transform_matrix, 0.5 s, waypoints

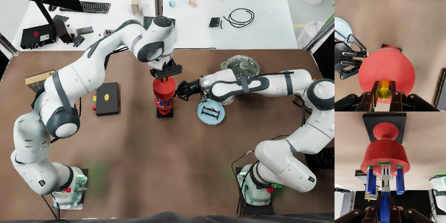R 440 -75 219, -2 86 -50, -100 -2 0, 15. L 442 -19 374, -1 0 -100, -30 95 0, 23. Camera -150 -28 1208, 44 -1 -90, -1 -100 0
right matrix: 0.011 -1.000 -0.023 0.440 -0.502 -0.025 0.865 -0.075 -0.865 0.002 -0.502 0.219; gripper: 0.015
left matrix: -0.955 -0.298 -0.007 0.442 -0.298 0.955 -0.001 -0.019 0.007 0.001 -1.000 0.374; gripper: 0.023

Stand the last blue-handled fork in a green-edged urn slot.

right matrix: 0.012 -1.000 -0.019 0.443 -0.501 -0.023 0.865 -0.073 -0.865 -0.001 -0.501 0.221; gripper: 0.000
left matrix: -0.955 -0.296 -0.008 0.442 -0.296 0.955 0.000 -0.019 0.008 0.002 -1.000 0.374; gripper: 0.000
